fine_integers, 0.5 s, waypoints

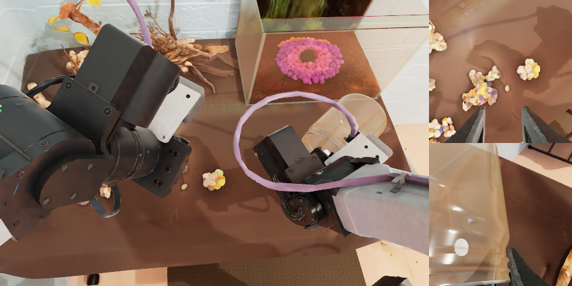R 238 -267 63, 45 -69 -57, -84 -55 0, 9. L 244 35 170, 41 -29 -87, -59 -81 -1, 28. Camera 52 3 554, 46 -8 -88, -9 -99 4
23769,-26745,6252,21568,-11665,11253,890,24425,3524,17014,27517,-8951,7433,2844

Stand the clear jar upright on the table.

22528,-28320,12039,21093,-17031,5360,0,24422,3527,17028,27529,-8950,7412,2862
